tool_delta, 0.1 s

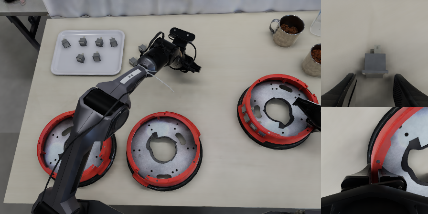R 394 797 258, 1 100 -3, -74 3 67, 9. L 20 830 513, 21 90 39, 87 1 -49, 40. Camera 853, -6 92 39, 100 7 0

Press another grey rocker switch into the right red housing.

R501502505499501503491 L500500505500501500499
